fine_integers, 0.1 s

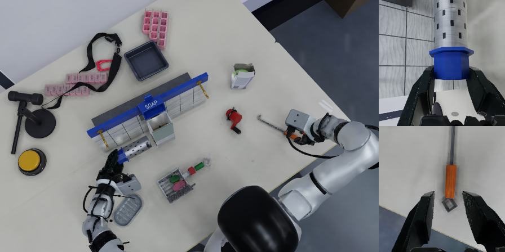R 125 -334 49, 24 12 -96, 44 -90 0, 35. L 388 145 78, 64 -69 -34, -41 6 -91, 37. Camera 80 115 1139, 23 -17 -96, -59 -81 0
12494,-33376,4937,-29712,-6937,-4081,3514,38798,14490,7848,-11362,20715,-16181,3702

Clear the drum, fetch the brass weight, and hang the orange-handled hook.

12187,-33755,4854,-29907,-6670,-3992,3378,38798,14498,7832,-11364,20721,-16182,0
